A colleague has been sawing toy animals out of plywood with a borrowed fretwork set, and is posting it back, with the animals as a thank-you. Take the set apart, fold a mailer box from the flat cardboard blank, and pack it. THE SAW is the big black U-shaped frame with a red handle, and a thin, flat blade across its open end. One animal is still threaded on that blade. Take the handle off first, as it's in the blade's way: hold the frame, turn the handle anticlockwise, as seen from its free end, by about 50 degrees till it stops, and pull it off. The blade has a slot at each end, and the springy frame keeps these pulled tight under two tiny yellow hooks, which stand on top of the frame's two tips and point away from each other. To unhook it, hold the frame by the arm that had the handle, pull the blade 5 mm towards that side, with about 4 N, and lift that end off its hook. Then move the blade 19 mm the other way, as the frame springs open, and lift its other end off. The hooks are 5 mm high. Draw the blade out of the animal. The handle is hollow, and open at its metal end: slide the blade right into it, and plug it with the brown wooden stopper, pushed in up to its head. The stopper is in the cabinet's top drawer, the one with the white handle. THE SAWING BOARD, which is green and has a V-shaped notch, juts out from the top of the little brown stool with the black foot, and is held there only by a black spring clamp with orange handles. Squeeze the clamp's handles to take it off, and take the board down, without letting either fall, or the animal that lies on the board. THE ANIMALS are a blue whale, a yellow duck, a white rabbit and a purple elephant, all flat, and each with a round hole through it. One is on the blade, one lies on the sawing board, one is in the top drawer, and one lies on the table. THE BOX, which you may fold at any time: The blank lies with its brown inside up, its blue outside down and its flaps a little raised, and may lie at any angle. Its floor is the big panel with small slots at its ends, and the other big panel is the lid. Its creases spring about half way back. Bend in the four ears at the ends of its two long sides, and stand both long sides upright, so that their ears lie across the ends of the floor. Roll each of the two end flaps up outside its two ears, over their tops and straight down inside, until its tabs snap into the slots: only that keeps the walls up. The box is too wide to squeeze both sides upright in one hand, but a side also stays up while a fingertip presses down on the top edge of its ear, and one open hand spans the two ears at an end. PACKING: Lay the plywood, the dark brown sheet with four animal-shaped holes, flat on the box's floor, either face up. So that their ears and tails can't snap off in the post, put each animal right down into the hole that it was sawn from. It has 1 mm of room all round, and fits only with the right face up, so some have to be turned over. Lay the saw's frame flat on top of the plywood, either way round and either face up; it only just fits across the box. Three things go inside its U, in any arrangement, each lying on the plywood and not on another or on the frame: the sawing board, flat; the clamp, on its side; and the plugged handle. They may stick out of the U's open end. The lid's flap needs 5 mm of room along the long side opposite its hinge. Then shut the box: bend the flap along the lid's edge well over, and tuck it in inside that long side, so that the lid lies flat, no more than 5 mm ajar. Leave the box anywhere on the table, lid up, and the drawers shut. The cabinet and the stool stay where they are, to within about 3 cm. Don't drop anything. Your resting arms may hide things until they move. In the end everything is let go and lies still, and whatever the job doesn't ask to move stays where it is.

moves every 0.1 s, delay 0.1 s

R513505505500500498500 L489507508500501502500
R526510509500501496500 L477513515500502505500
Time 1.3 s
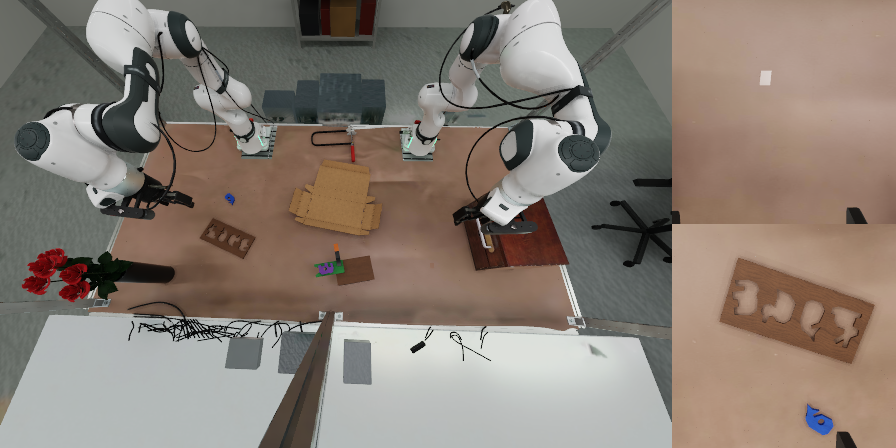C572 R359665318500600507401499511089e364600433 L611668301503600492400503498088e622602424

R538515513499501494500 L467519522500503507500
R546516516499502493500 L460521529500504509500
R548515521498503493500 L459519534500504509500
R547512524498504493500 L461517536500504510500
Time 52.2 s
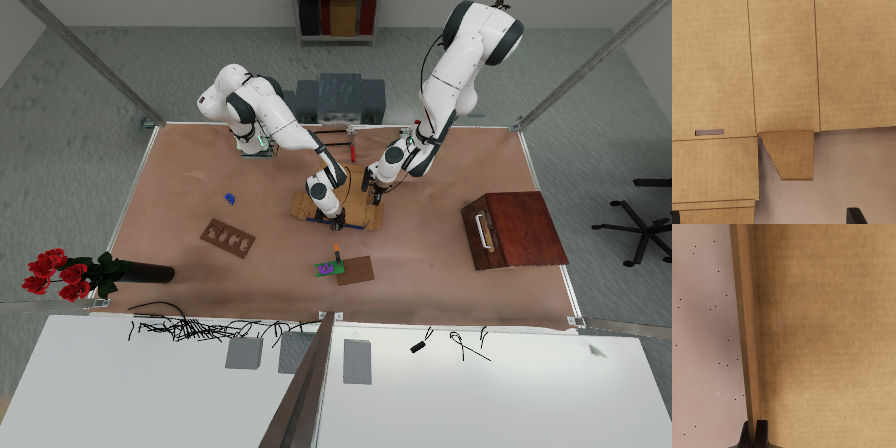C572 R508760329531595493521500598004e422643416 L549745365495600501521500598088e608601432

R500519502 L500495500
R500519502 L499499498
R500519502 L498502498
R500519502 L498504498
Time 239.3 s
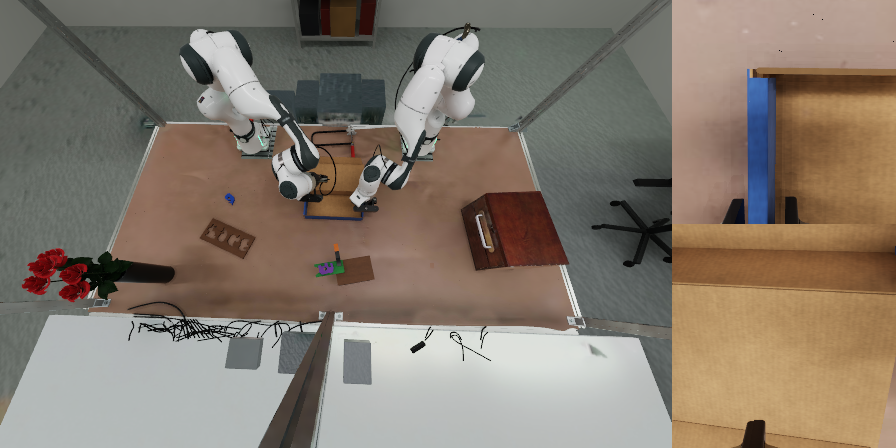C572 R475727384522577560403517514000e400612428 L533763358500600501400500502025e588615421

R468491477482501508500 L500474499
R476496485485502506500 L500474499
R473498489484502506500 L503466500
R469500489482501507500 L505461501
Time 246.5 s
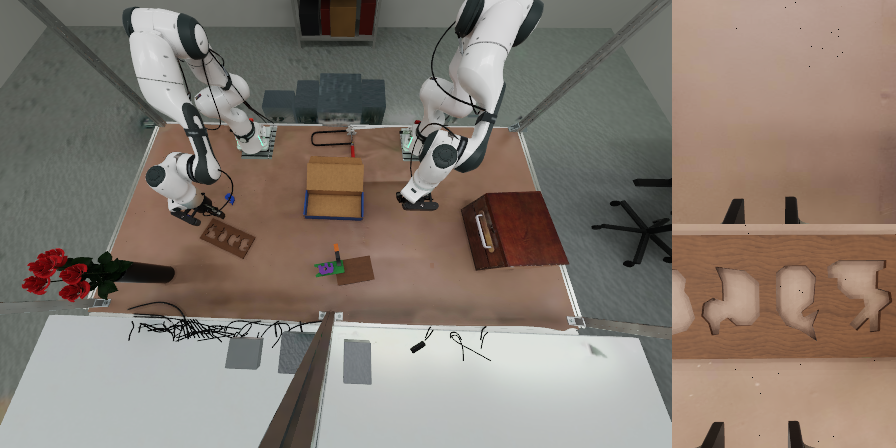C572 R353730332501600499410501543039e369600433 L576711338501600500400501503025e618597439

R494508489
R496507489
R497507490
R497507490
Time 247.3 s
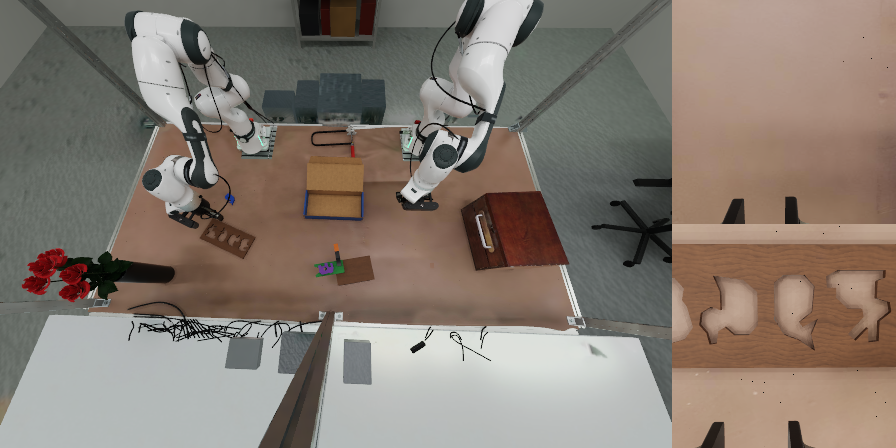C572 R351731329501600500409501542039e371602429 L576711338500600500400500502025e618597439

R500504499
hold
R501498502
R501496502
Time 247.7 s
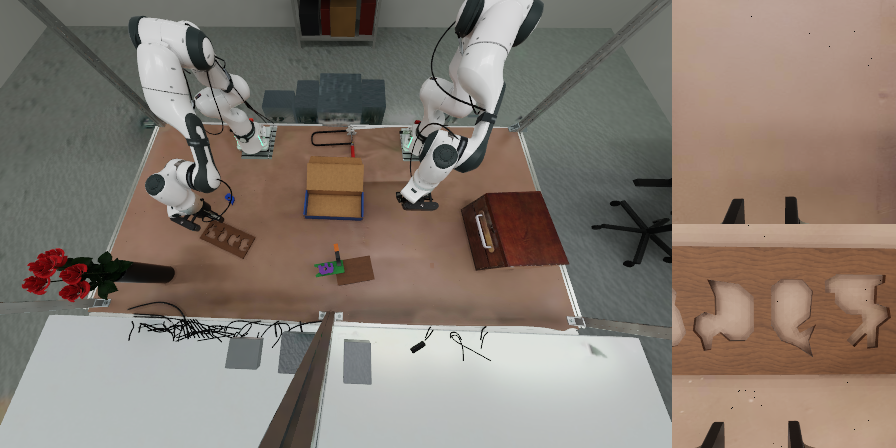C572 R351733328499600501409499541039e373603427 L576711338500600500400500502025e618597439

R501496502
R502496502
R503496502
R503496502
R503496502
R503496503
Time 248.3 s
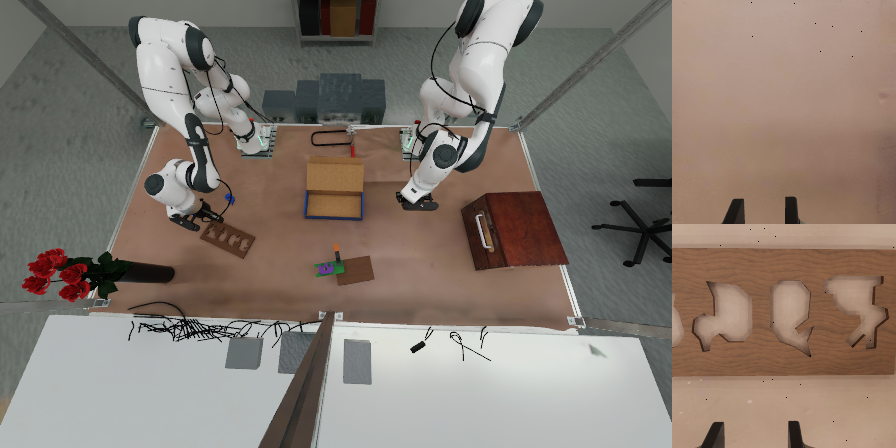C572 R350732328500600501409499542039e372603427 L576711338501600500400500502025e618598439

R503497503
R502499503
R501501503
R500502503
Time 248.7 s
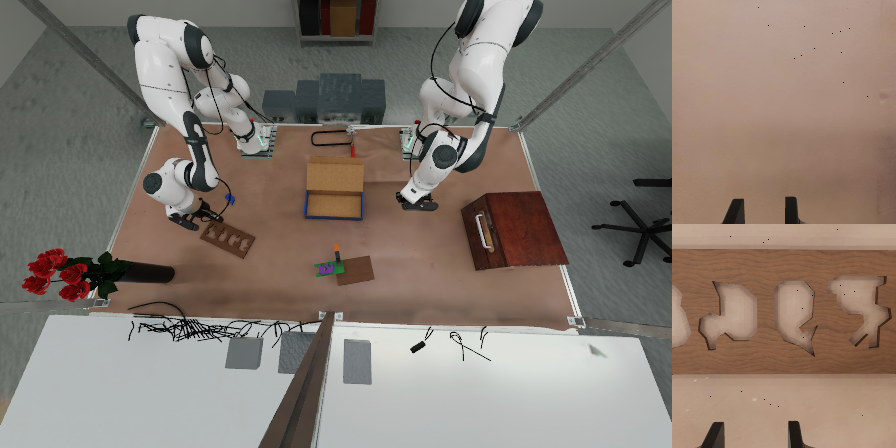C572 R351731328501600501409500542039e372603428 L576711338501600500400501502025e618598439

R500502503
R499502501
R499501500
hold
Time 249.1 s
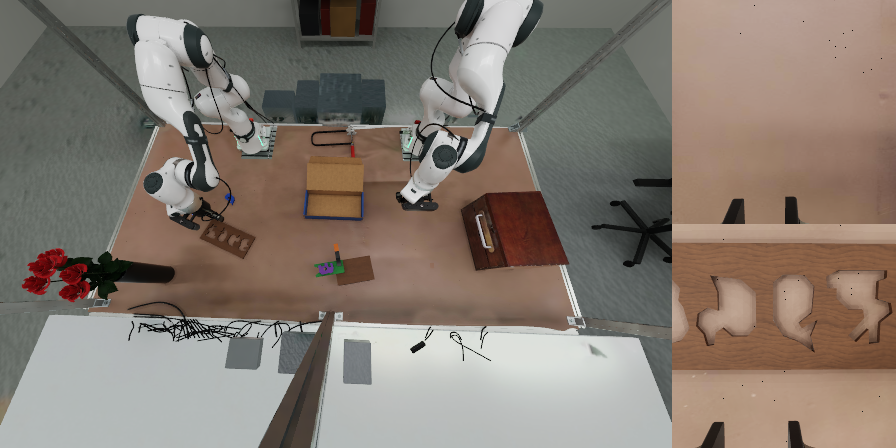C572 R351732329501600501409500542039e372603428 L576711338501600500400501502025e618598439

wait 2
R496512491
R493525484
R492529483
R487541478
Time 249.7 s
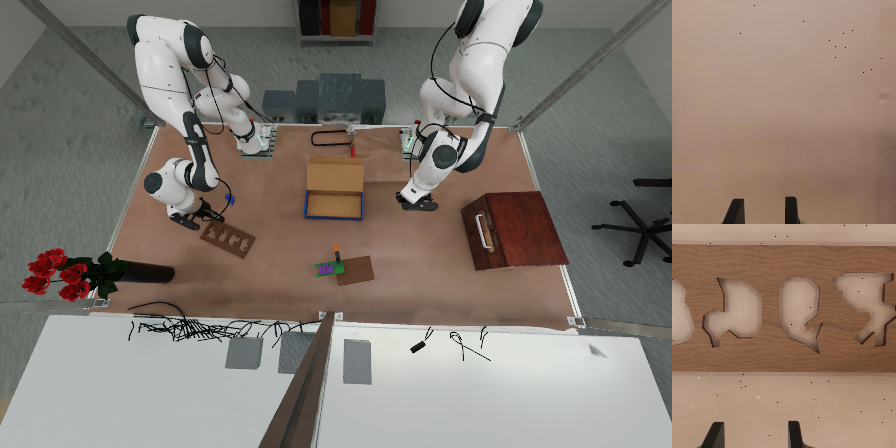C572 R352733328503600500409503541039e372603427 L576711338501600500400501502025e618598439

R483549473501501504500
R484545472501501504500
R483548470501501504500
R484550468501500504500
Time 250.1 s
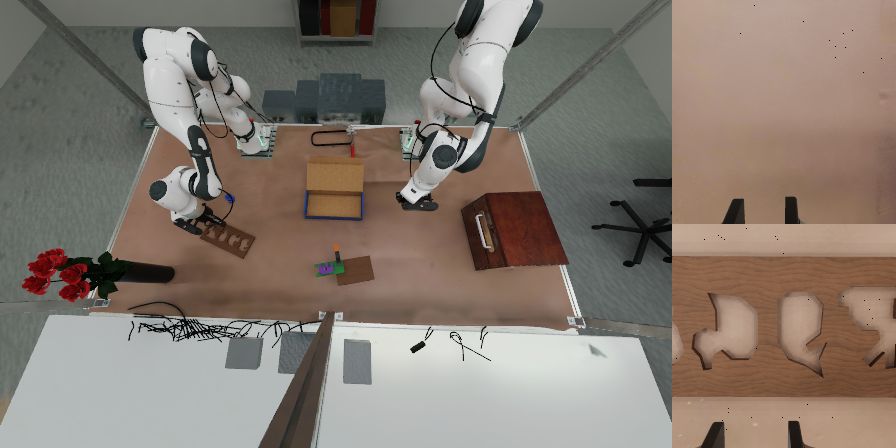C572 R350742325503600499409503542039e375608420 L576711338501600500400501502025e618598439

R486544471501500503500
R485547471
R485550470
R487548475
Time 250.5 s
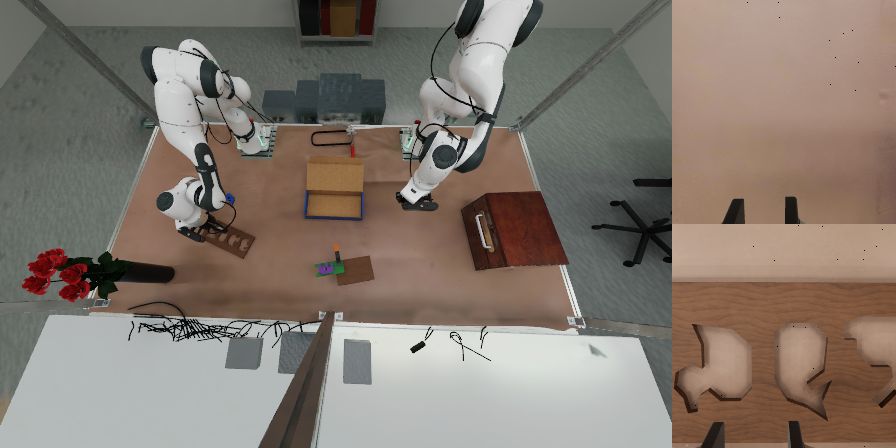C572 R347753318501600499409501542039e377616410 L576711338501600500400501502025e618598439

R489546480
R492540485
R494535489
R495528490
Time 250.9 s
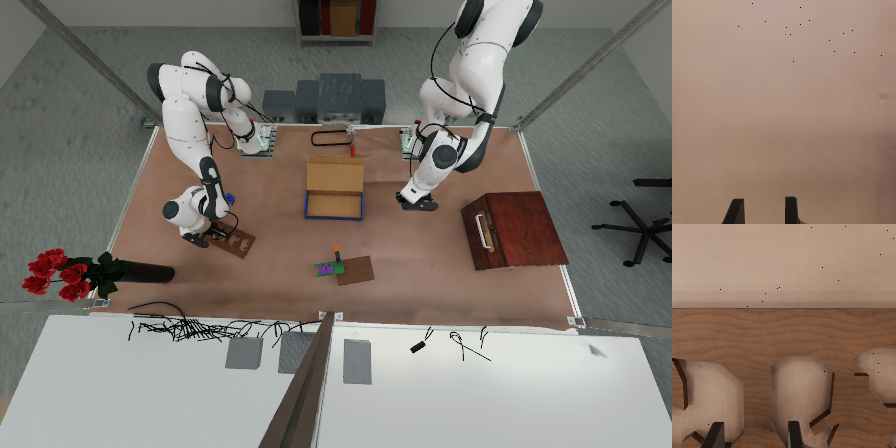C572 R345762316500600500409500542039e377622404 L576711338501600500400501502025e618598439

R495523491
R495519492
R495516493
R495515493
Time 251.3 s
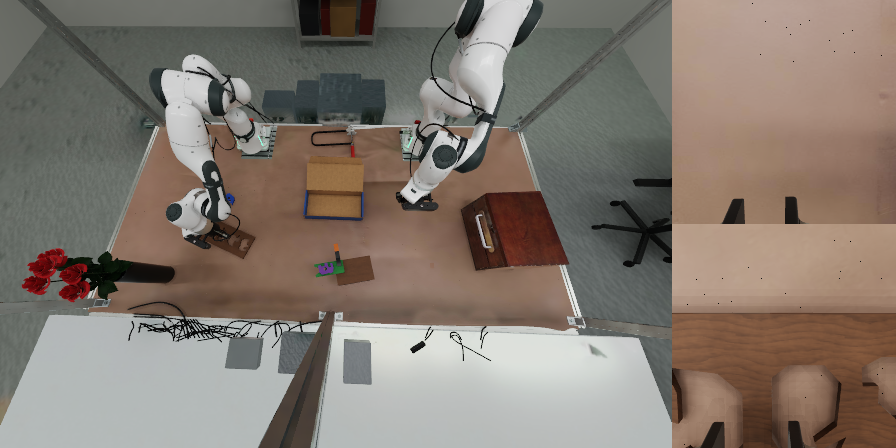C572 R345764315500600500409500542039e378624402 L576711338501600500400501502025e618598439

R495515493
R495515493
R495515494
R496513496
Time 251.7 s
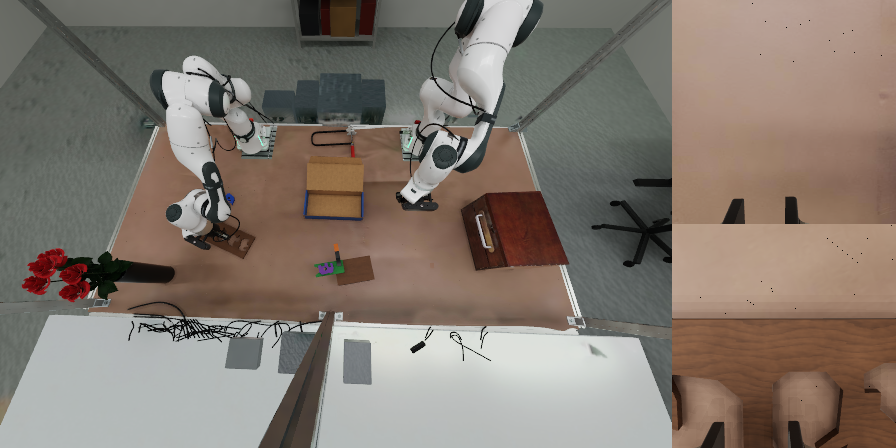C572 R345765314500600500409501542039e378625401 L576711338501600500400501502025e618598439

R498508498
R500503499500500500462
R501498500500500500462
R501497502500500500463
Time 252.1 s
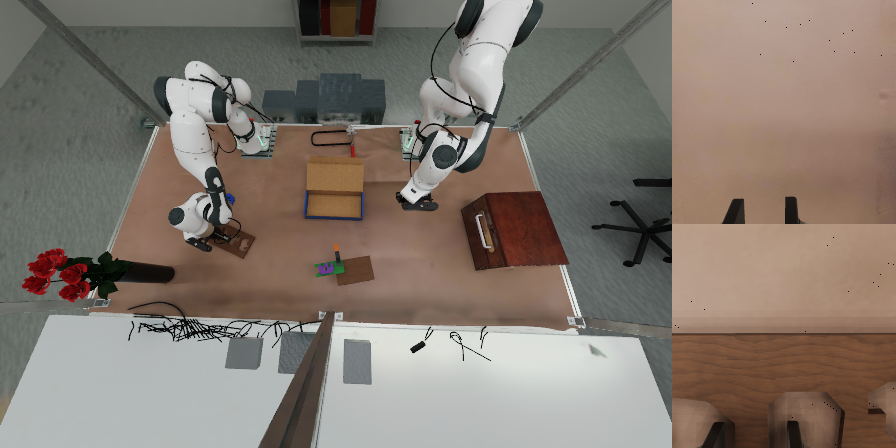C572 R344768313500600500409500542030e378628399 L576711338501600500400501502025e618598439

R500498504500500500478
R500498504500500500483
R500498504500500500483
R500498504500500500483
R500498504
R500498504
R500498504
R500498504
R501488504
